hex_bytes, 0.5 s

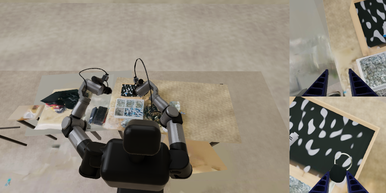R -45 1166 691, -23 85 47, 91 1 42, 26. L -287 1105 663, 16 87 47, 95 -1 -30, 33. Camera 1246, 1 87 48, 100 -1 0

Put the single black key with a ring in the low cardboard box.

7F67D7894800800800FFF800800800800800800AD4
